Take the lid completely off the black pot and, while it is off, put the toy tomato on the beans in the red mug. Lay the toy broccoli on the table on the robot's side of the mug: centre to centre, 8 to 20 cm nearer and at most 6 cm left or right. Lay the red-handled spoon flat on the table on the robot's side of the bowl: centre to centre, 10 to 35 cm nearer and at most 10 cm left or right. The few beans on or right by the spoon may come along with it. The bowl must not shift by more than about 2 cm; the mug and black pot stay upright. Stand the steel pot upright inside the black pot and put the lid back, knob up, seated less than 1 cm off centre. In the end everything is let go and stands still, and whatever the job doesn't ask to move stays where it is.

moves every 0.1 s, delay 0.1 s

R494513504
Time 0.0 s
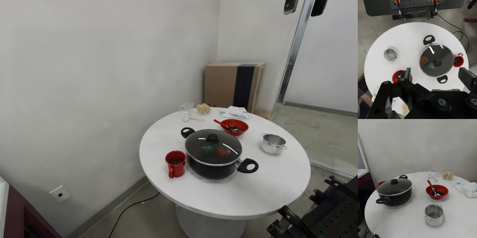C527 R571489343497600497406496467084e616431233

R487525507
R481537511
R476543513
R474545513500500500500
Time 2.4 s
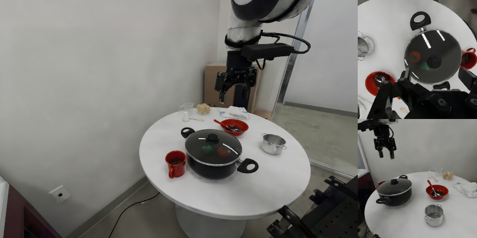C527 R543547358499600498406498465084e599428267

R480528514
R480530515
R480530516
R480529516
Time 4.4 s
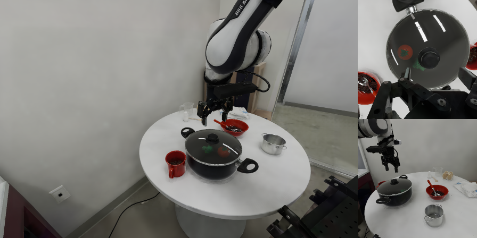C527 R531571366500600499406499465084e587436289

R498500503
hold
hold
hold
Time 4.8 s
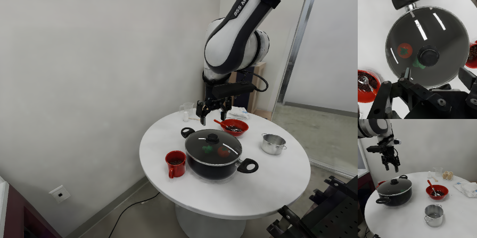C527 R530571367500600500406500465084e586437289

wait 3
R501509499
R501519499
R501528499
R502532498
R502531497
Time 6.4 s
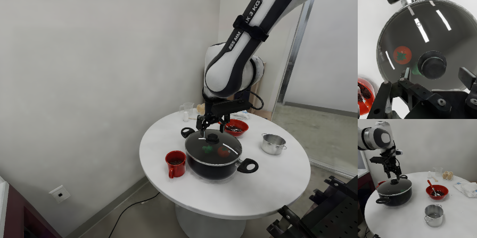C527 R530586366500600500406500465084e582442297

R501505498
R501502498
hold
hold
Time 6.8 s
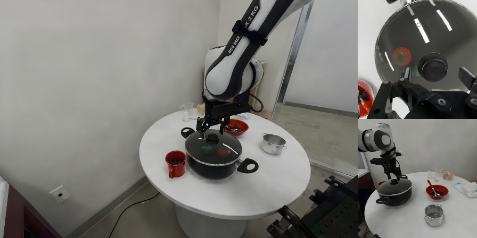C527 R530588366500600500406500465084e581443298

hold
hold
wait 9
R501499500500500500460
R501499500500500500460
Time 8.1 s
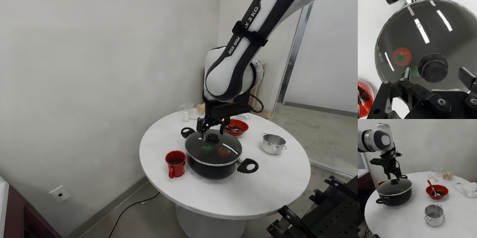C527 R530588366500600500406500465083e581443298

R501499500500500500460
R500499500500500500460
R500499500500500500460
R500499500500500500460
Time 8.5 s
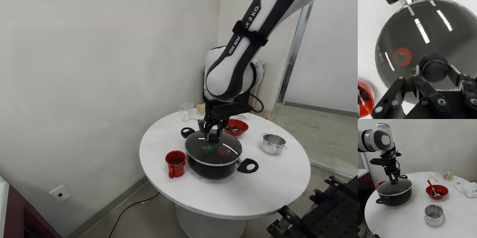C527 R530588366500600500406500465049e581443298

R500500499500500500460
R500500499500500500460
R500500499500500500460
hold
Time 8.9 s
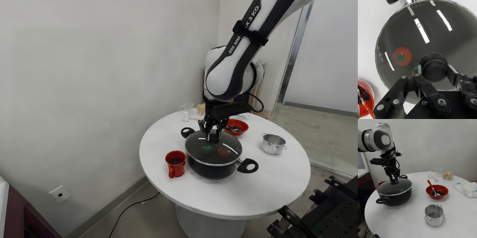C527 R530588366500600500406500466046e582443298

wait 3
R500490500
R500480500
R506472504
R511465508
R524469515
R535476521
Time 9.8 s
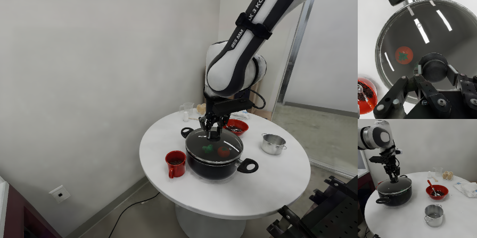C527 R531584367500600501406501466046e583441296

R537485521
R540492522
R539495523
R539496524498498501490
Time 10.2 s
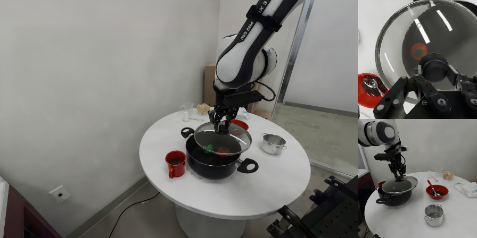C527 R543581373501600502406502467046e587439295

R528495520498498502490
R528496521498499502490
R529497523498499502490
R533498527
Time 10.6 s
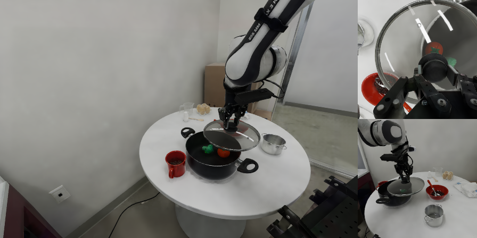C527 R553581377502600502406502466046e590440296

R526498525
R527499528498499502490
R528500530498499502490
R532501533498499502490
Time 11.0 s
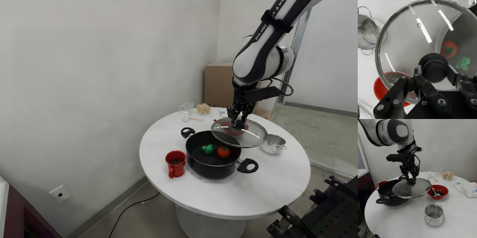C527 R564581383502600502406503466046e593440298

R525501528498499502490
R528502529498499502490
R529502530498498502490
R533502533498498503490
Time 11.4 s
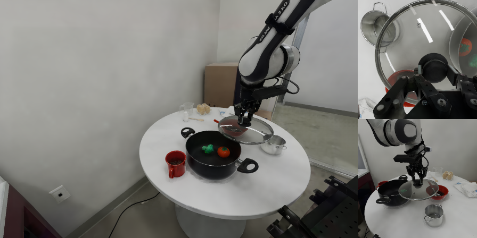C527 R574582388502600502406503466046e595441301

R526501529498499503490
R528502531498499503490
R530502532498499502490
R534503534498499502490
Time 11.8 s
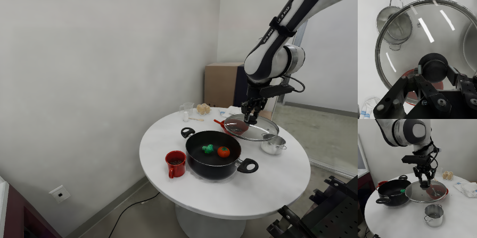C527 R584583394502600502406502466046e598443304

R527502530498499502490
R529503531498499503490
R530503532498498503490
R534503534499498503490
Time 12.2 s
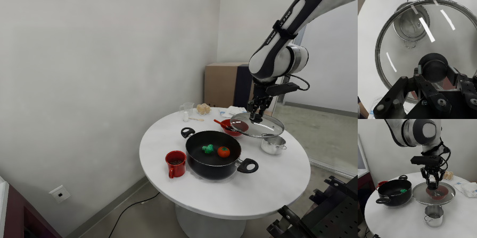C527 R592584399503600501406503467046e600445307

R527502530499498503490
R529503531499499503490
R531503532498499503490
R535503534498499503490
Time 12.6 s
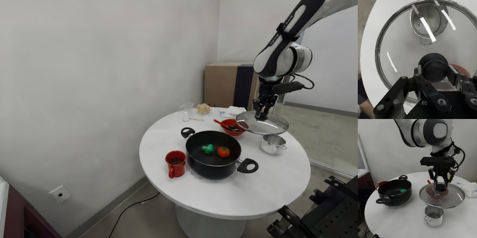C527 R603584406503600501406503466046e604448311

R528503530499499503490
R530504531499499503490
R532505532499498503490
R536505535499498503490
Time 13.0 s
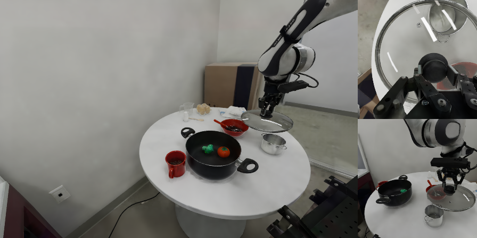C527 R613585412503600501406503466046e607452314

R528504531499499503490
R529511531499499504490
R528517530499499504490
R527520530499498504490
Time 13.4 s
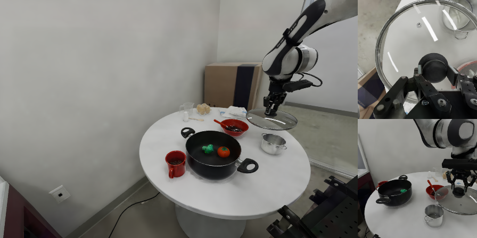C527 R623587417503600501406503467046e610456318

R525530528499498504490
R522538526499499504490
R518542524499499504490
R511534522500499503490
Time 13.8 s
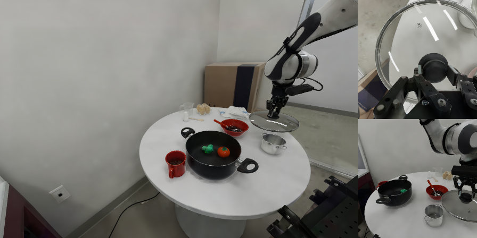C527 R631594422503600500406503466046e613464323

R507531520500499503490
R504527519501498503490
R504524518502498503490
R504523517502499503490
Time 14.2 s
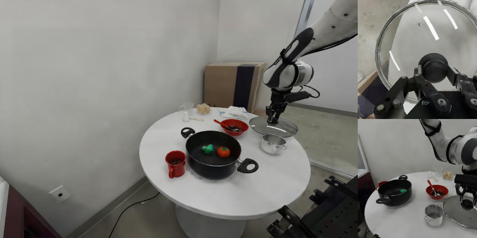C527 R633604423503600498406502466046e615471328

R504520516502499504490
R504515515502499504490
R503512515502499504490
R502511514502499503490
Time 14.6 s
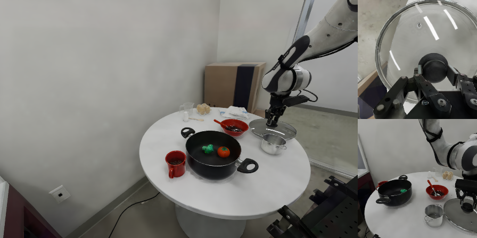C527 R633609424503600498406502466046e615475330

R501511514502499503490
R501512513502499504490
R501513513502499504490
R501511513502499504490
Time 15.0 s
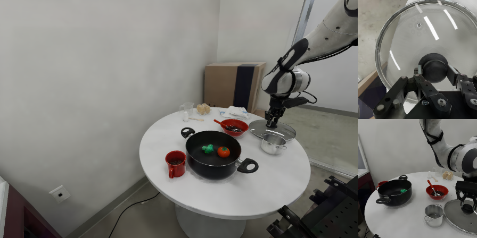C527 R634611424503600498406502466046e615477331

R500508513503499504490
R500506512502499503490
R500506511502499503490
R500506510502499503490
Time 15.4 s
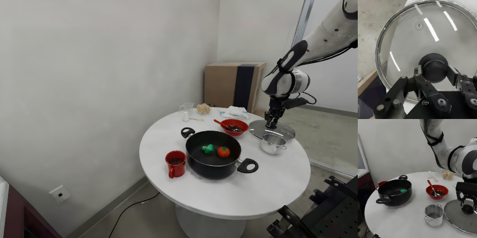C527 R634612425503600498406502466046e616478331

R500506510502499503490
R500506509502500503490
R500505507
R500504504
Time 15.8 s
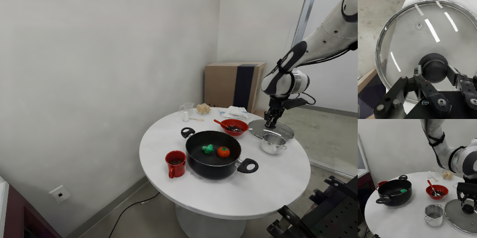C527 R634613427501600500406501465046e616479331

R500503502
R499503499
R498503498
R498503497
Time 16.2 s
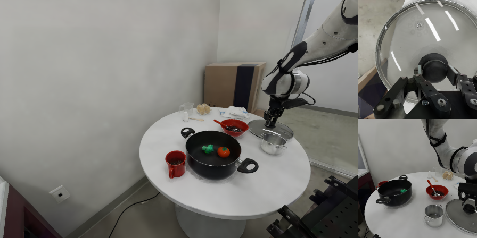C527 R634613428500600501406501465046e617480332

R498503497
R498502497499500500533
R498502497499500500533
R498501497499500500533
R500499498499500500525
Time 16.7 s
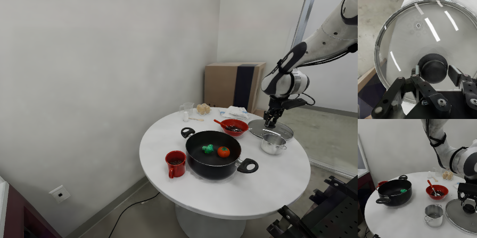C527 R634614428500600500406500465058e617481332

R501483499500497499516
R502468500501495499507
R495456495501489498500
R488447489501485497500
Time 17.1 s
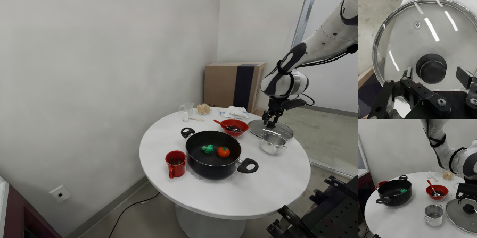C527 R633613428500600501407500462078e617480331

R476451476500482496500
R469458466500480495500
R469467464499482494500
R467475460500482494500
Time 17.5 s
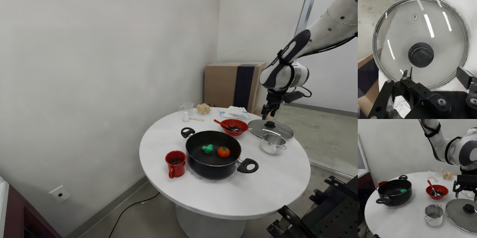C527 R626603427500600503415502448078e615471328

R467480459500481494500
R471483461500483494500
R470483461501482494500
R469482461501481494500
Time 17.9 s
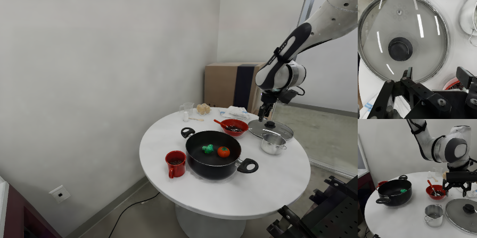C527 R615601420503600504425505434078e610464324

R472482463501483494500
R470482462501482494500
R469481462501482494500
R472482465501483495500
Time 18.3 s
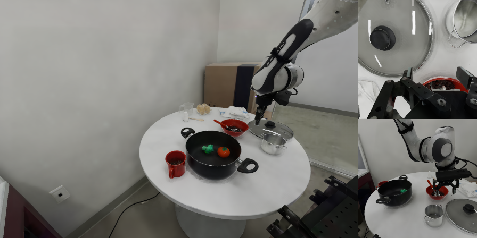C527 R604600412506600506438508422078e606459320

R470482464502482495500
R470482464502481495500
R473482465502483495500
R471482464502482495500
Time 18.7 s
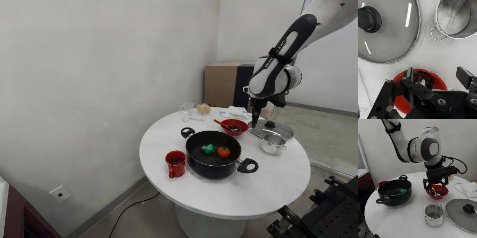C527 R595599406507599509451511413078e602455317

R470482464502482494500
R473483467502483494500
R472483466502483494500
R472483466502482495500
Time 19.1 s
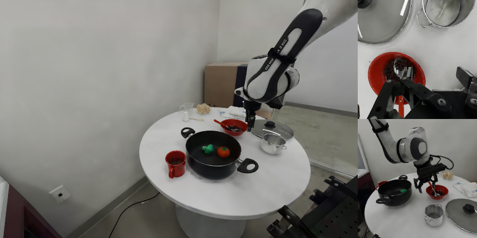C527 R582597397508599512470514406078e597451313

R476483469502484495500
R475483468502484495500
R473483468503483495500
R476483470503484495500
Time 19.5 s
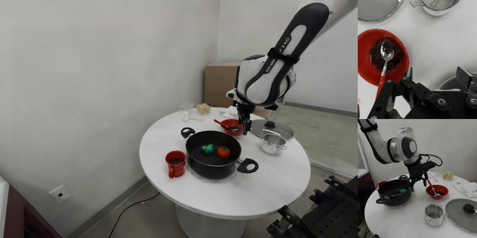C527 R573596391509599514485515402078e594448310

R474483469503484495500
R473483468503484495500
R476484471503485495500
R475484471503485495500
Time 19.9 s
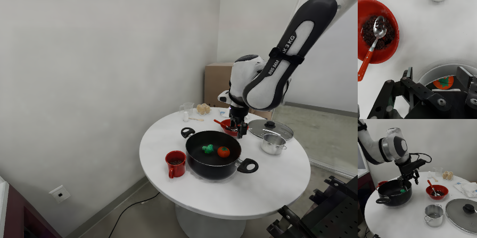C527 R560595383509598517507516402078e590446306

R478484473503486496500
R481485475504488496500
R486486479503490497500
R490486481503492497500
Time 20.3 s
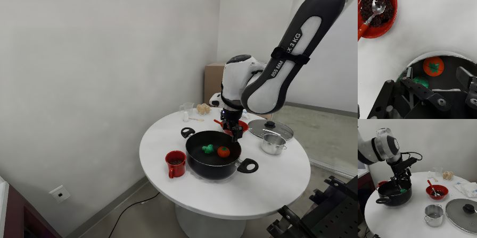C527 R551594376509598520523517404078e586445303

R493486485503494497500
R496487486503495498500
R497487488503496498500
R499488489503497498500
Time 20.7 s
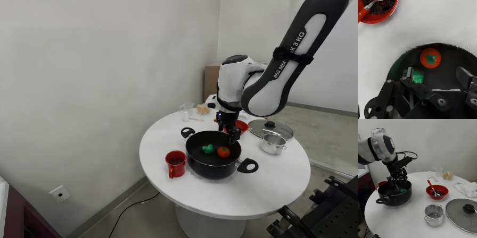C527 R546593373508597521531518406078e585444301

R499488489503497498500
R499488489503497498500
R500487489503498498500
R502487491502499499500
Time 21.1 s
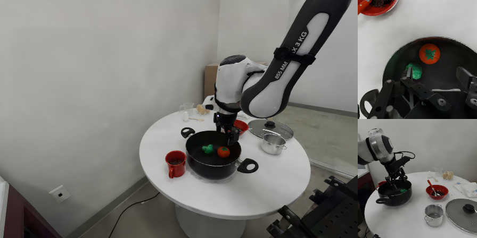C527 R543593371508597522535518408078e584444300

R505488493
R507488494
R507489494
R507489494
R507489494
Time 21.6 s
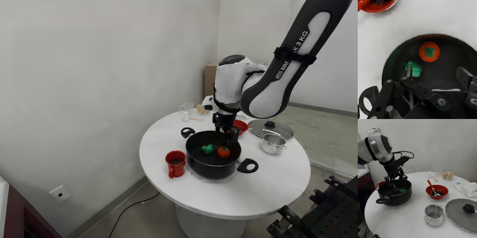C527 R543593370508597522536518409078e584443299

R507489495
R506491497
R504495498
R501499499
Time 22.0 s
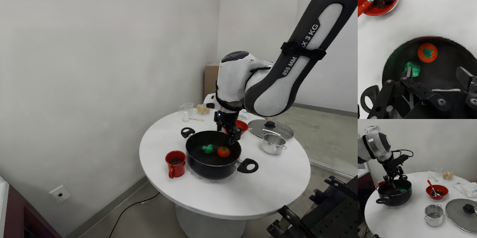C527 R544590369508597524536519409078e585441297

hold
R499503501
R500503502
R500503502
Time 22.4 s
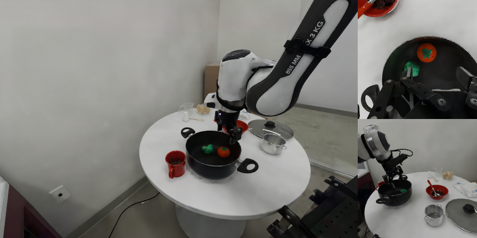C527 R544590368508597524536520409078e585441296

R500503502
R500503502
R500503502
R500503502
R499502502
R499501503
R499501503
R499500502
